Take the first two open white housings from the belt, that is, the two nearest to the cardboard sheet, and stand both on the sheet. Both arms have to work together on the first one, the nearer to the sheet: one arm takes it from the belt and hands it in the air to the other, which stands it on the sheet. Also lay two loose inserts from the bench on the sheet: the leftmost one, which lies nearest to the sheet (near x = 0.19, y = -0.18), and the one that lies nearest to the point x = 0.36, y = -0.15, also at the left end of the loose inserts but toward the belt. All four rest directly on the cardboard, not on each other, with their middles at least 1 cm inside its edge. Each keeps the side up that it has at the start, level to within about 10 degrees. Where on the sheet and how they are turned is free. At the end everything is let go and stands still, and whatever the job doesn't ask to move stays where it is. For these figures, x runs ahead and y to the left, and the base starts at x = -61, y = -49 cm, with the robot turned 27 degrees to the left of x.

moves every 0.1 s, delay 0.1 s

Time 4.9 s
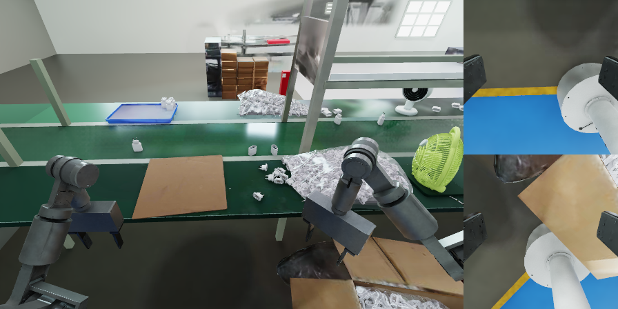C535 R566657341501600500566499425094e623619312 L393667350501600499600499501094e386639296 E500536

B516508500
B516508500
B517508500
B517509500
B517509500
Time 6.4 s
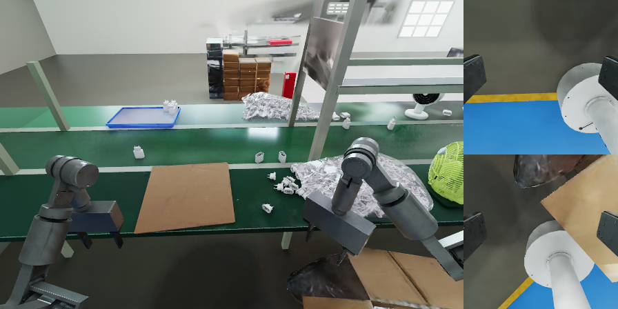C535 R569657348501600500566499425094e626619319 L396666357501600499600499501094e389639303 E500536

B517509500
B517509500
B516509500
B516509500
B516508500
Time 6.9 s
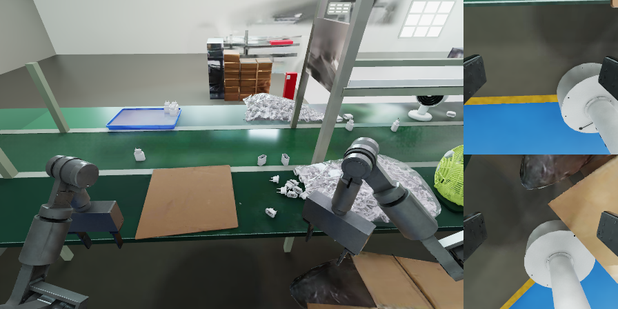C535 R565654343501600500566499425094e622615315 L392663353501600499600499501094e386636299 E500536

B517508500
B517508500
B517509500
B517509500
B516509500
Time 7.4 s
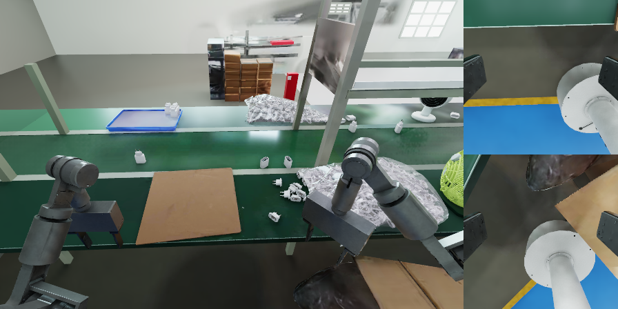C536 R568657345501600500565499424094e624618316 L395666355501600499600499501094e388639301 E500536

B516509500
B516509500
B517509500
B517509500
B517509500
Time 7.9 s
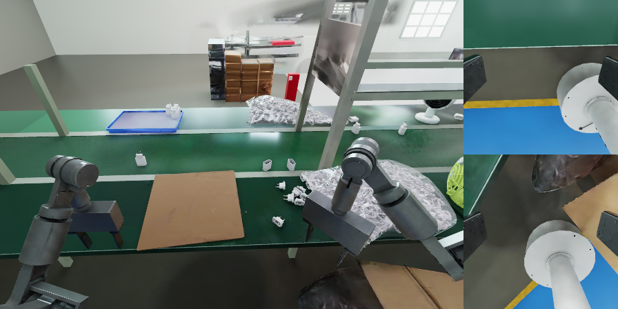C535 R568657347501600500565499424094e625618318 L396666357501600499600499501094e389639303 E500536

B517509500
B517508500
B516508500
B516508500
B516509500
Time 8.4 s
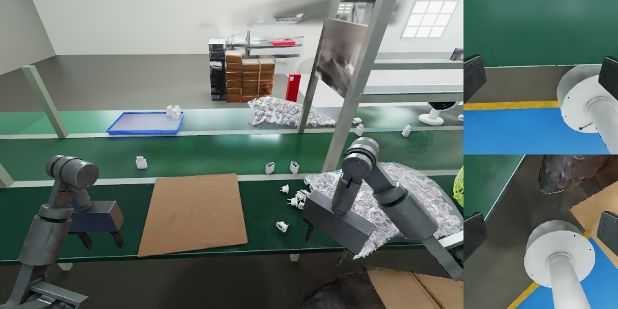C536 R566654344501600500565499424094e622616315 L393664354501600499600499501094e386636299 E500536

B517509500
B517509500
B517509500
B517509500
B517509500
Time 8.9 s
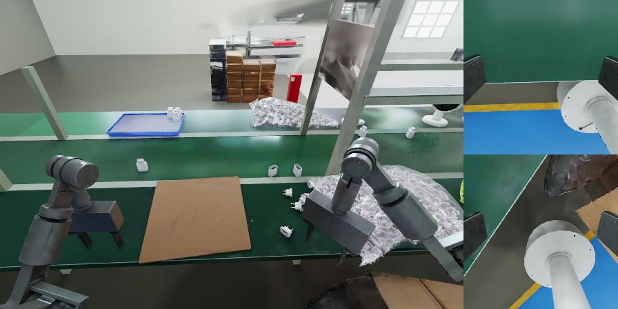C536 R568659346501600500565499424094e624621317 L395669356501600499600499501094e388641301 E500536

B516509500
B516509500
B516508500
B517508500
B517508500
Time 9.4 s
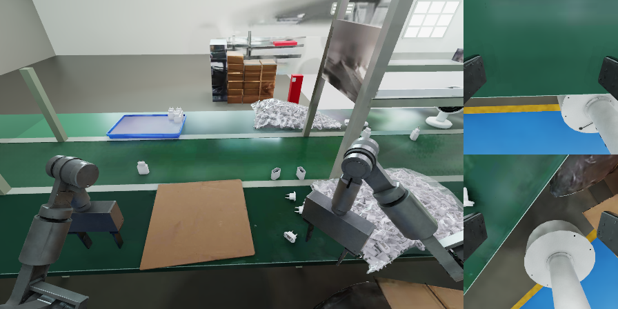C536 R568657345501600500565499424094e625619316 L395666355501600499600499501094e388639301 E500536

B517509500
B517509500
B516509500
B516509500
B516509500
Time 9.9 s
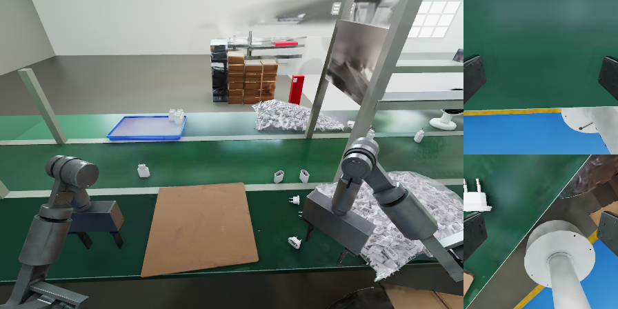C536 R568658348501600500566499425094e624620319 L395667357501600499600499501094e388640303 E500536

B517509500
B517509500
B517509500
B517508500
B517508500
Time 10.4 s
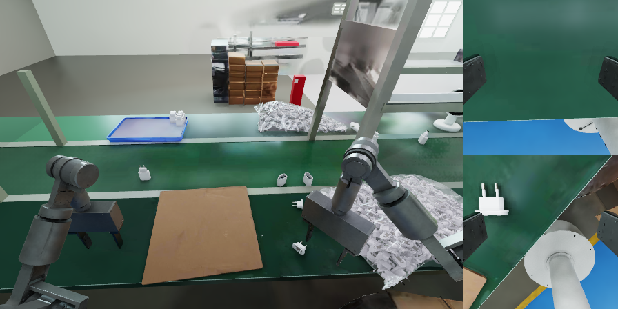C535 R570656345501600500564499423094e626618315 L397666359501600499600499499094e389638304 E500536

B516508500
B516509500
B516509500
B517509500
B517509500
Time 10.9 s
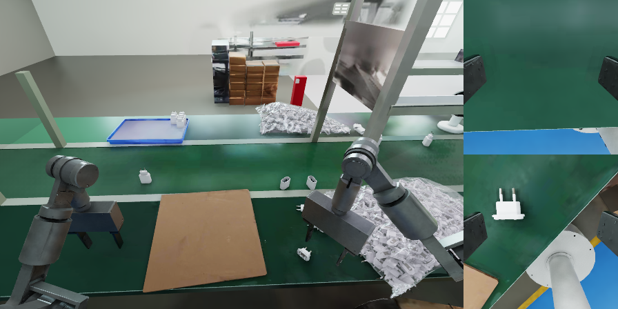C536 R569657344501600500566499425094e625619316 L396666353501600499600499502094e389639299 E500536

B517509500
B517509500
B517509500
B517509500
B516509500
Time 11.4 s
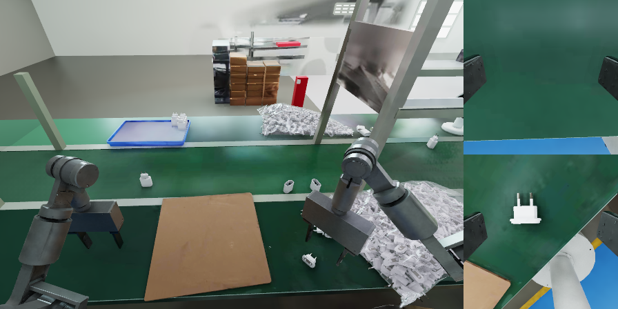C535 R570657347501600500566499425094e627619318 L397667355501600499600499502094e391639300 E500536

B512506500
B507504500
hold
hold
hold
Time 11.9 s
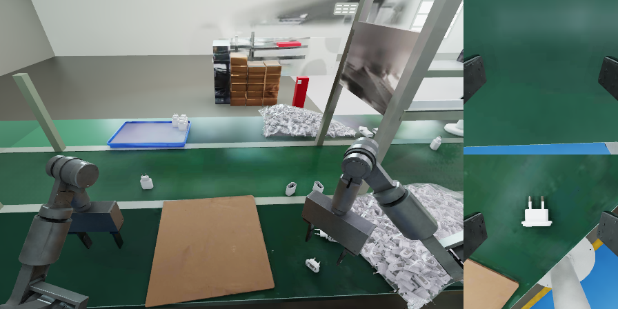C536 R568659338501600500566499425094e626622308 L396668348501600499600499501094e389641293 E500536

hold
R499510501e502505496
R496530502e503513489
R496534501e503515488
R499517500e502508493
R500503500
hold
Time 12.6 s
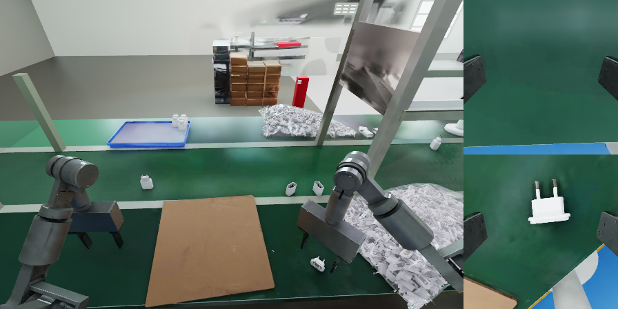C536 R567669338501600499566499425094e626625306 L396668348501600499600499501094e389641293 E500536

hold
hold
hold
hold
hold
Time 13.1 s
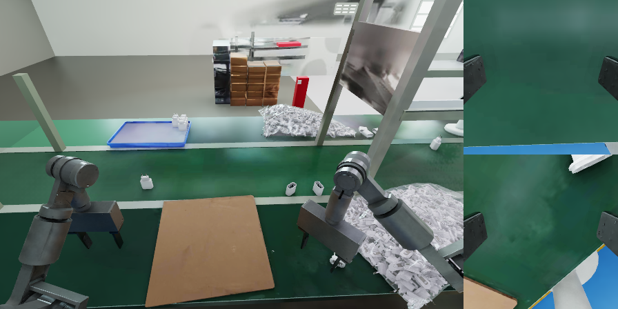C536 R567669338501600499566499425094e626625306 L396668348501600499600499501094e389641293 E500536

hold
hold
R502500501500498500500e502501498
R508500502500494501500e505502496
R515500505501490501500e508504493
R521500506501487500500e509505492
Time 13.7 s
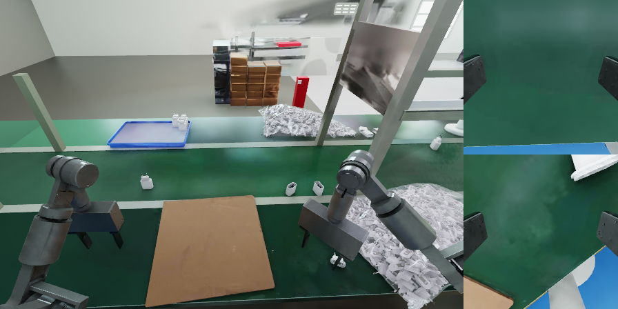C536 R570669340499600500573501431094e628626304 L396668348501600499600499501094e389641293 E500536

R525500506500486500500e509506491
R527500506500485500500e510506490
R527500505500485499500e510505490
R525501504499487499500e509504491
R520501502499490500500e507504492
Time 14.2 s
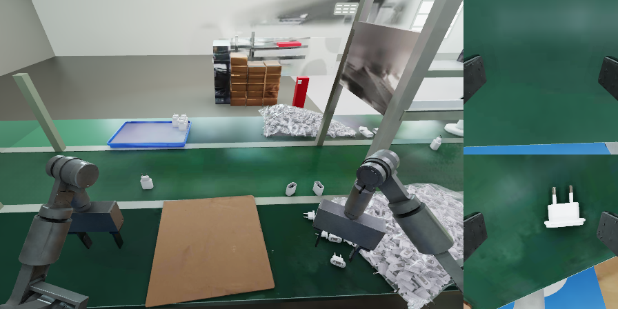C536 R583669343500600500590500456094e632628300 L396668348501600499600499501094e389641293 E500536

R513500501500495500500e505503495
R505500500e503501498
hold
hold
hold
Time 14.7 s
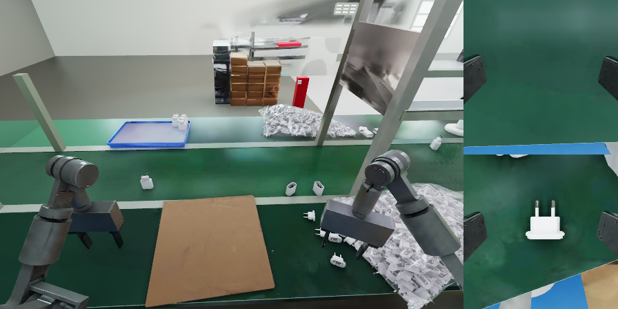C536 R587669344500600500591500459094e634629298 L396668348501600499600499501094e389641293 E500536

hold
R501503499500500500460
R501505499500500500460
R501505499500500500472
R501506498500500500487
R501506498500500500495e496508494
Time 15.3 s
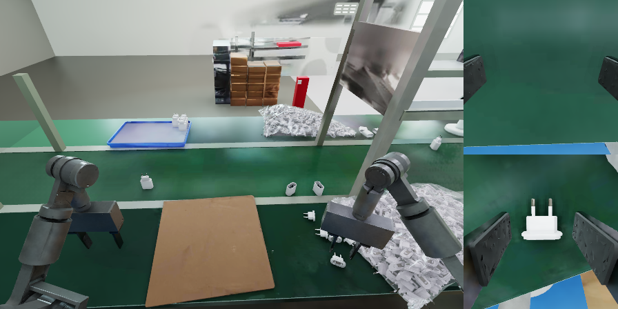C536 R588671343500600500591500459048e634630297 L396668348501600499600499501094e389641293 E500536

R501506498e495508494
R500510499
R500512500
R500512500
R500511500
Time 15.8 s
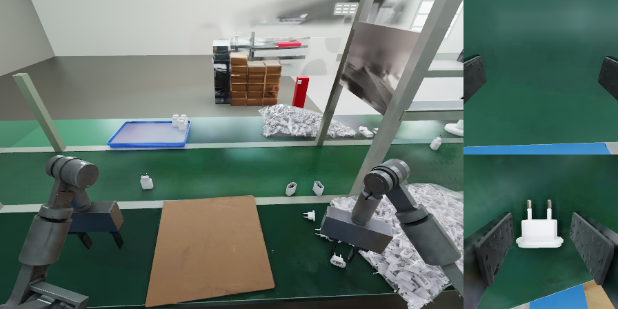C536 R588676342500600500591500459047e634633294 L396668348501600499600499501094e389641293 E500536

R500507500
R500504500
R500502500500500500479
R500501500500500500479e496503498
R500500500500500500493e496503498
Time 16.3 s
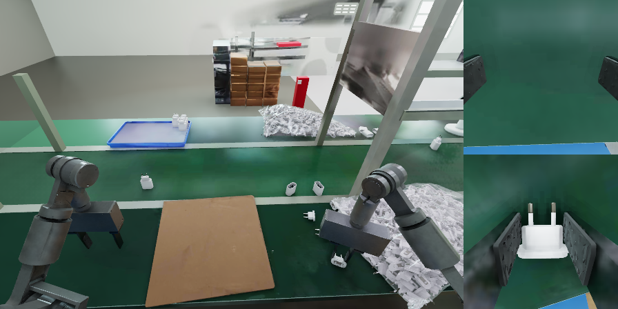C536 R588678343500600500591500459033e634634293 L396668348501600499600499501094e389641293 E500536

R499500499500500500494
R500500500500500500494
R500494500500500500504
R500488500
R500486500
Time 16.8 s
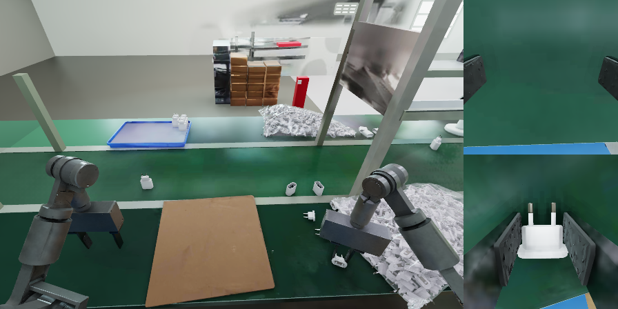C536 R588677342500600500591500459033e633634293 L396668348501600499600499501094e389641293 E500536

R500486500
R500486500
R500486500
R500492500
R499498501
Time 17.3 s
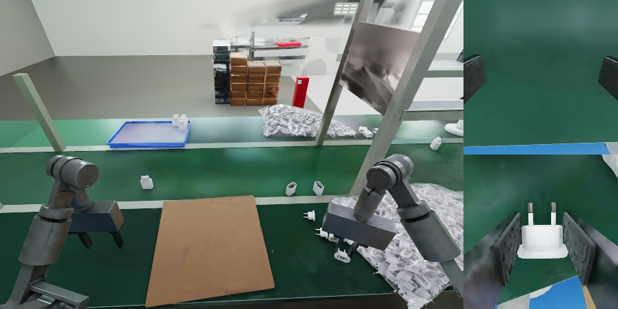C536 R588670342500600500591500459033e632632296 L396668348501600499600499501094e389641293 E500536

R500500500
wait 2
R492500503500503501500e492501503
R471502512501510501500e472504508
R445505519501517502500e447506514
R422507520500522503500e427505515
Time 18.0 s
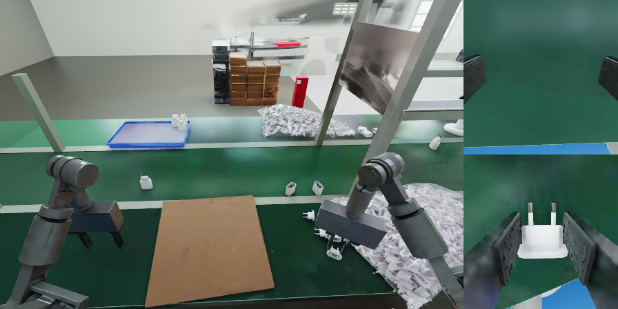C536 R572672348498600500581502441033e614633299 L396668348501600499600499501094e389641293 E500536

R407506515499525502500e412502511
R401504505499525501500e406498504
R404502495499524499500e409493496
R415500487499519498500e419490490
R434498485499514498500e438490488
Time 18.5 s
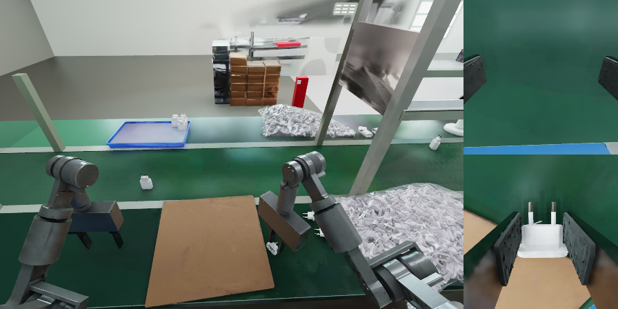C536 R528673348499600500550500414033e579632301 L396668348501600499600499501094e389641293 E500536

R459498488499508499500e463493491
R484499494e486497496
R497500499
hold
hold
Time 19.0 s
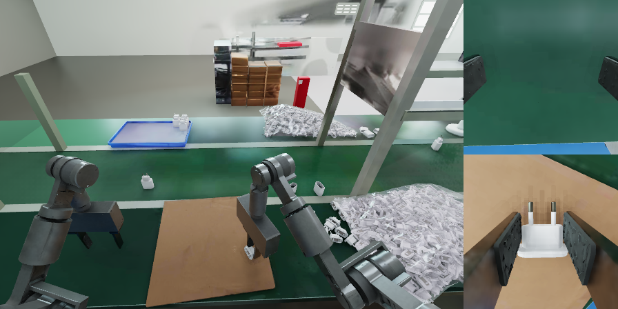C536 R518673345500600499544499410033e565630298 L396668348501600499600499501094e389641293 E500536

hold
R501505500
R500509500
R500510500
R500507500
R500505500
R500502500501500500514
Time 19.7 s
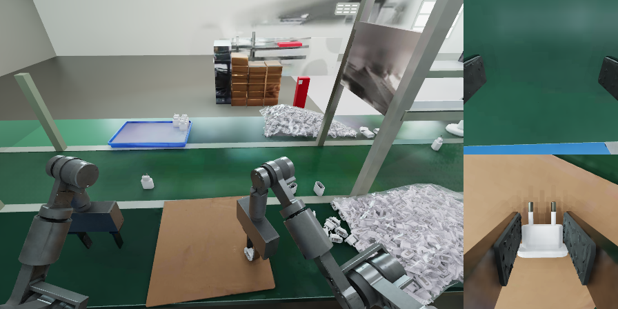C536 R517676346500600500543500410037e566631297 L396668348501600499600499501094e389641293 E500536

R500501500500500500513
Re504499503
hold
hold
hold
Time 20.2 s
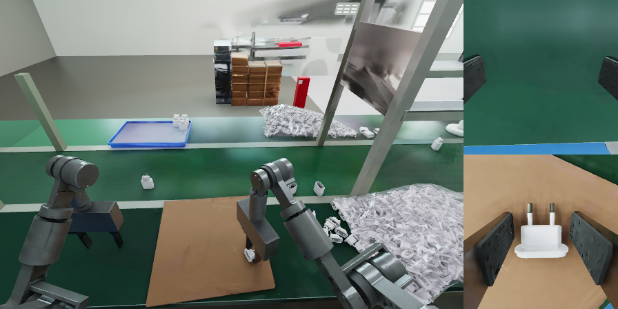C536 R518677346500600499543499410046e566631297 L396668348501600499600499501094e389641293 E500536

R500493500
R500487500
R500486500
R500486500
R500486500
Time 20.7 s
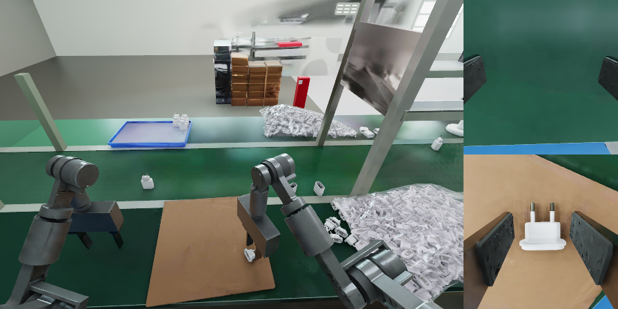C536 R518672346500600500543500410046e566629299 L396668348501600499600499501094e389641293 E500536

R500488500
R500494500
hold
hold
hold
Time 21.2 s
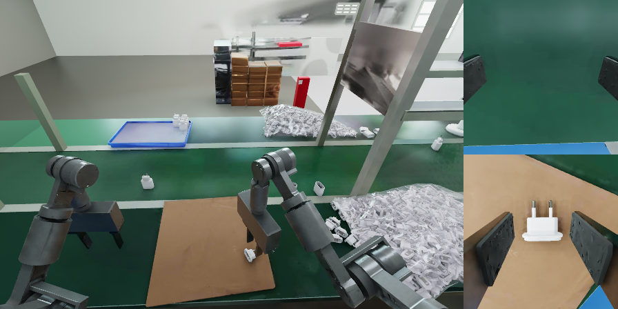C536 R519669347500600499542499409046e571626303 L396668348501600499600499501094e389641293 E500536

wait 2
R515502515500506500500e508498505
R554504550500522499500e528492518
R600504580501537499500e549483529
R626501586501543500500e561478531
R621498568500539500500e557476526
R581496539501525500500e538482516
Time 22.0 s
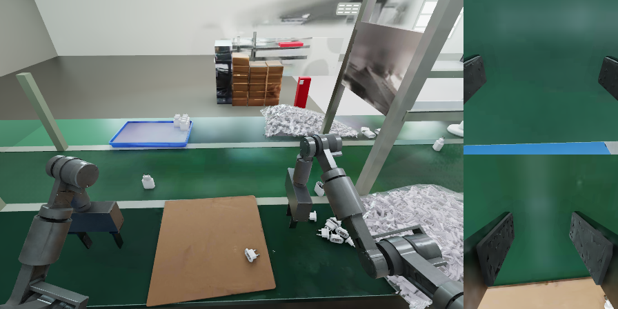C536 R568670380501600499483499401046e585621311 L396668348501600499600499501094e389641293 E500536

R533496514501509500500e516494505
R506499502
hold
hold
hold
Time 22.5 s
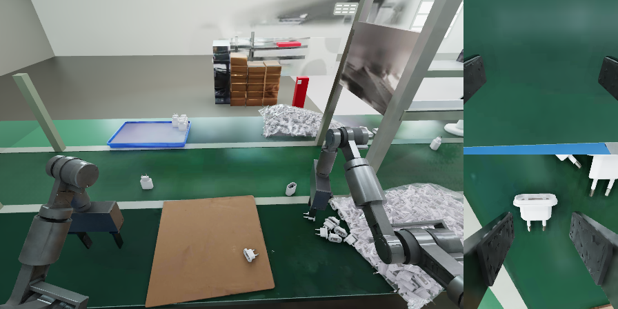C536 R576669384501600500475501403046e593617315 L396668348501600499600499501094e389641293 E500536

R499505503
R498511505500499500500
R499510505
R500510503
R500512501
R500512500
